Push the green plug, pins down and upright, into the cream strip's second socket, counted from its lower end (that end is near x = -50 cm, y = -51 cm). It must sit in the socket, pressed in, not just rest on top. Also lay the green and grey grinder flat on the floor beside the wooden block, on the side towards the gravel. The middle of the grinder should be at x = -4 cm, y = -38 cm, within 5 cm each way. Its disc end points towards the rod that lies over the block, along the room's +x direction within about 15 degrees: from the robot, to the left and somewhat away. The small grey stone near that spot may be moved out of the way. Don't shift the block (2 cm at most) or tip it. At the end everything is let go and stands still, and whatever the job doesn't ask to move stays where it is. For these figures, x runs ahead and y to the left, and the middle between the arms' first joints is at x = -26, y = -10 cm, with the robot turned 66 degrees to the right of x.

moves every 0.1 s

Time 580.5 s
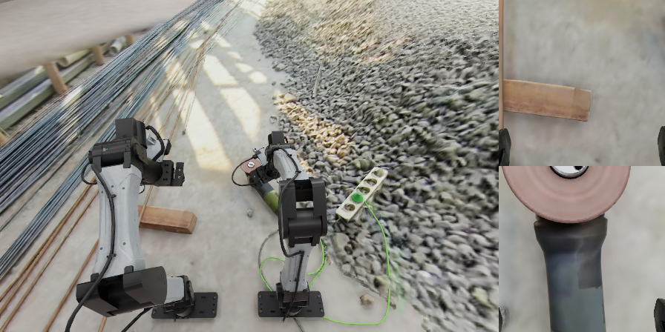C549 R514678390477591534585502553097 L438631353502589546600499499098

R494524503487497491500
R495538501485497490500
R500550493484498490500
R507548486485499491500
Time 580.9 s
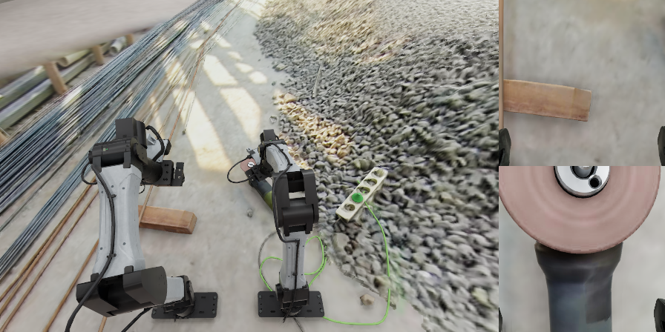C549 R511685393481595526583502556097 L438631353502589546600499499098

R508539488489500493500
R507533490492500494500
R506531491494500495500
R506530491495499496500
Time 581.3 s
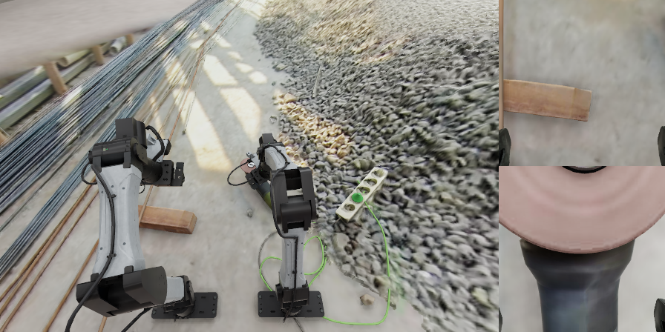C549 R511689393483596523583501556097 L438631353502589546600499499098

R506530491495499497500
R506529492495500497500
R506529492495500497500
R506529492494500497500
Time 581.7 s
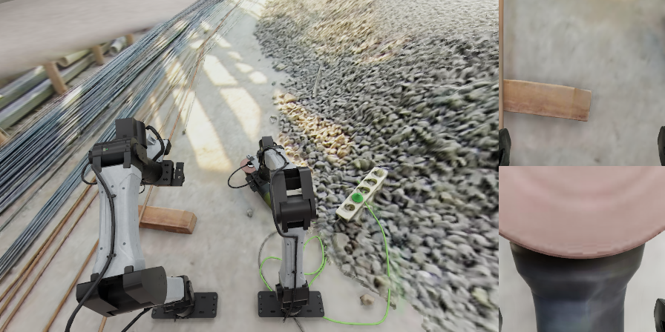C549 R511693393483596523583501556097 L438631353502589546600499499098

R506527491494500497500
R506524491494500497500
R506521491495500497500
R506519490495499497500
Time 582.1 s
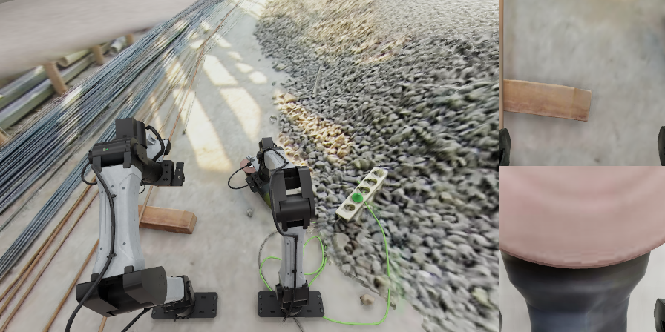C549 R511694393483596523583501556097 L438631353502589546600499499098

R506520490494500497500
R506519489494500497500
R506519490494500497500
R506519490494499497500
R506518490494500497500
R506518490494500497500
R506519490494500497500
R506519490494500497500
R506518490494500497500
R506518490494499497500
R506519490494499497500
R506519490494500497500
R506519490494500497500
R506518490494500497500
R506519490494500497500
R506518490494500497500
R506518490494499497500
R506518490494499497500
R506519490494500497500
R506518490494500497500
R506518490494500497500
R506519490494500497500
R508523487492499496500
R510527484491499495500
R511529483491499495500
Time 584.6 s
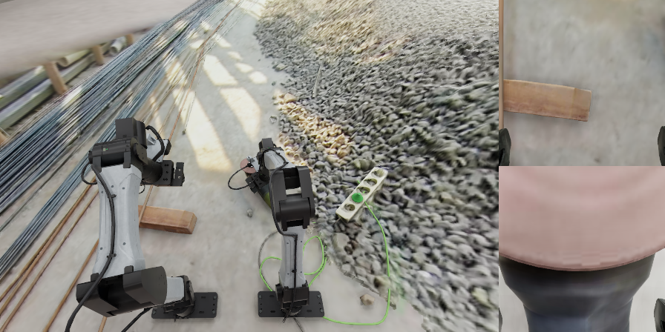C549 R511695393483596522583501556097 L438631353502589546600499499098

R511529482490499495500
R512528483490499495500
R511525485491499495500
R511522486492499495500
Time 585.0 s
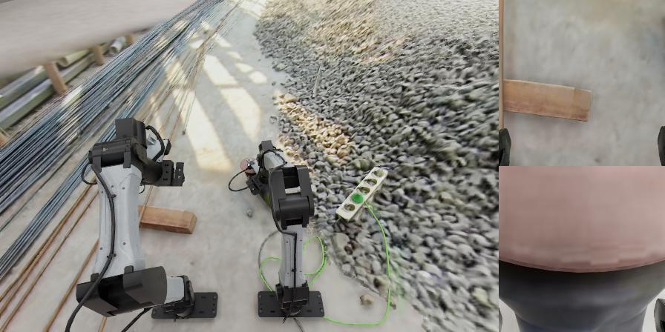C549 R512698392484597520583502556097 L438631353502589546600499499098

R510519487493499496500
R508514490495500497500
R506510492496500498500
R506510492496500498500
R506510492496500498500
R506510491496500498500
R506510491496500498500
R506511491496500498500
R506511491496500498500
R506510491496500498500
R506511491496500498500
R506511491496500498500
R506511491496500497500
R506511491495500497500
R506511490495500497500
R506511490495500498500
R506510491496500498500
R506510491496500498500
R506510491496500497500
R506511490495500497500
R506511490495500498500
R506511490495500498500
R506510491496500498500
R506510491496500498500
R506511491496500497500
R506511490495500497500
R506511490495500498500
R506511490495500498500
R506511491496500498460
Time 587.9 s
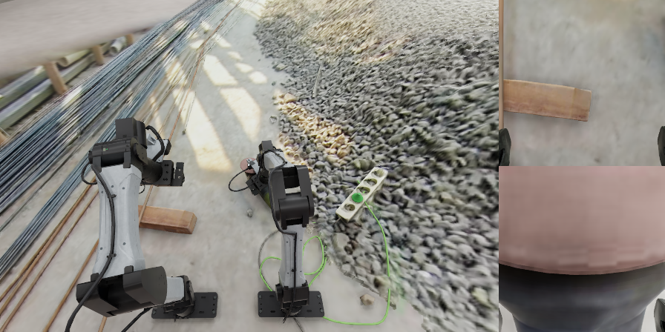C549 R512698392485597520583501556088 L438631353502589546600499499098

R506511491496500498460
R506511491495500497460
R506511490495500498460
R505511490495500498460
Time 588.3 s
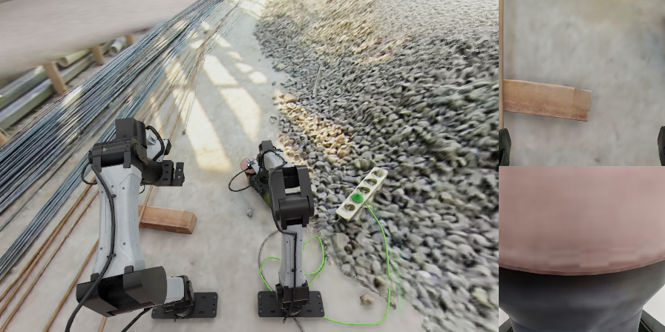C549 R512698392485597520583501556057 L438631353502589546600499499098

R505510490495500498460
R505510490495500498460
R502490505504500500490
R498470519512499502490
R495450530519499504490
R492429541527499506490
R492430540526499506490
R493430540526499506490
R492431540526499506490
R492431540526499506490
R492431540526499506490
R492431540526499506490
R492431540526499506490
R493432539526499506490
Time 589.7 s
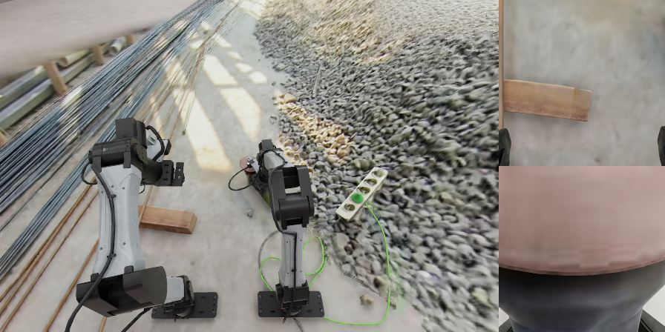C549 R511696394484596524583500557057 L438631353502589546600499499098

R494436534524499505490
R497445527520499504490
R498458519515499502490
R500468514511500501490
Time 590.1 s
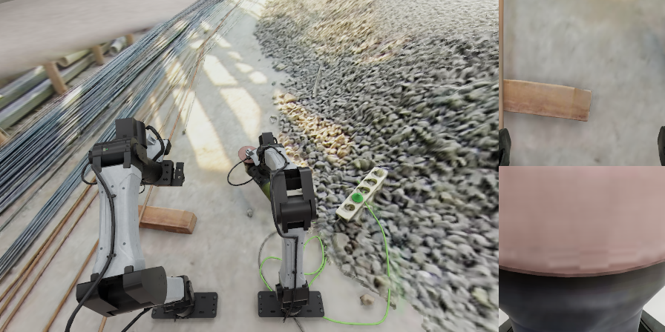C549 R510688399481592533582497557057 L438631353502589546600499499098

R500471512511500501490
R501471513511500501490
R501471514511500501490
R488472505507496500490
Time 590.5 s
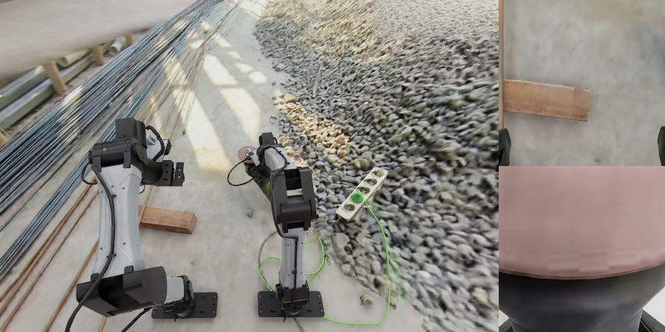C549 R510688399481593533582497557057 L438631353502589546600499499098

R475473497503492498490
R469473493501490498490
R461477488499488497490
R460483485497487496490
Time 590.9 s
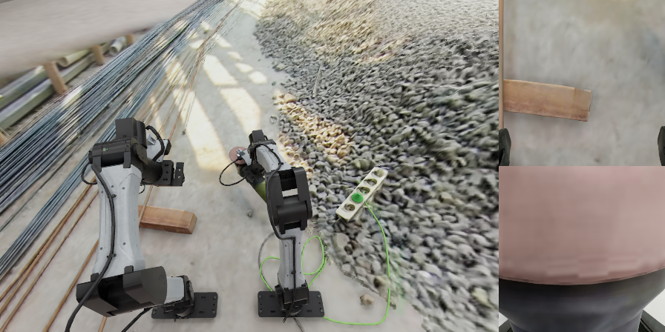C549 R500684395480594527577498564057 L438631353502589546600499499098

R467489484496489496490
R470497481493489495490
R471504479490489493490
R475508480490490493490
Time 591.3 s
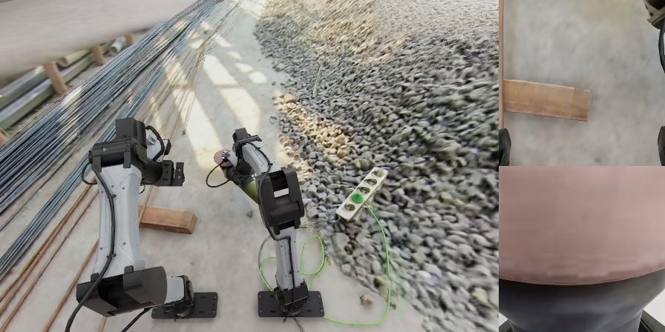C549 R488681390479596519568501573057 L438631353502589546600499499098

R473511477492489494490
R472511474494489495490
R477508476496490495490
R475510476497490496490
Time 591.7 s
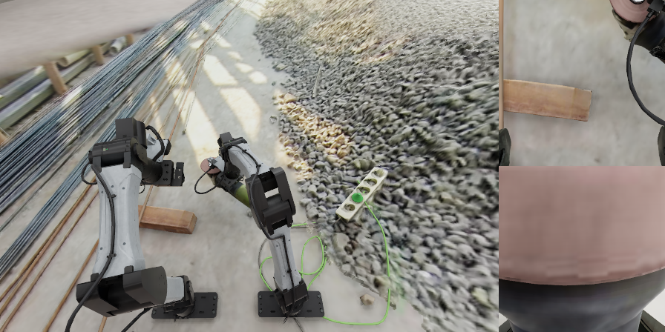C549 R479683384479597513561503580057 L438631353502589546600499499098

R473513475498489496490
R478515478498490496490
R476519476498489496490
R475522474498489496490
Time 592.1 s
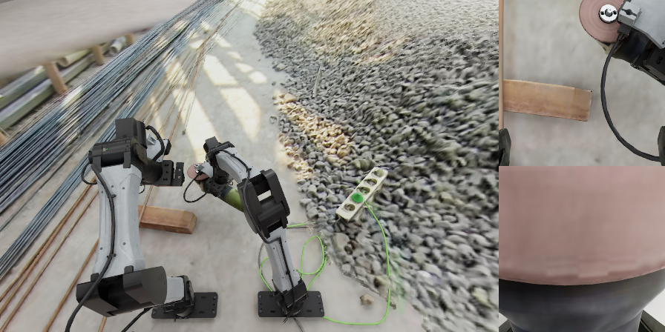C549 R467684378478597511550502586057 L438631353502589546600499499098

R480524477498490496490
R483531478497491495490
R486538481498492496490
R494533488498495496490
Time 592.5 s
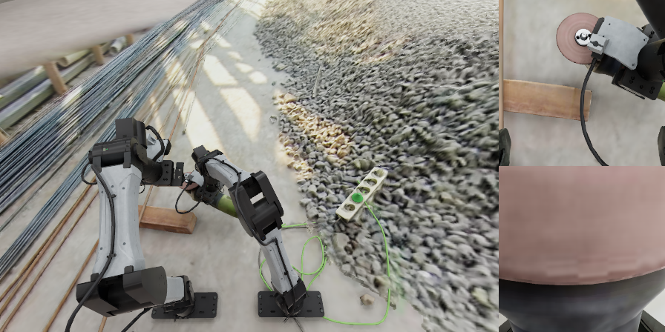C549 R459689372477597508542502591057 L438631353502589546600499499098

R501536492498497496490
R505535496498499496490
R506532498499499497490
R509531495498500496490
